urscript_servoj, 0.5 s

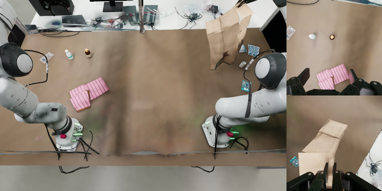R joints -11 -10 8 -85 6 83 -122, 503 -529 587, 14 8 -99, 87 47 16, 12. L joints 0 2 -6 -83 -1 89 -13, 574 470 500, 6 -3 -100, 11 -99 4, 88. Camera -267 -25 1099, 43 1 -90, -1 -100 -2
servoj([-0.1963, -0.1715, 0.1345, -1.4876, 0.1093, 1.4463, -2.1331]) # right
rq_move(221) # right
servoj([-0.0064, 0.0383, -0.0965, -1.4542, -0.0248, 1.5537, -0.2182]) # left
rq_move(0) # left

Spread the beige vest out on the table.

servoj([-0.2405, -0.0423, 0.1009, -1.3064, 0.0872, 1.4169, -2.0078]) # right
rq_move(255) # right
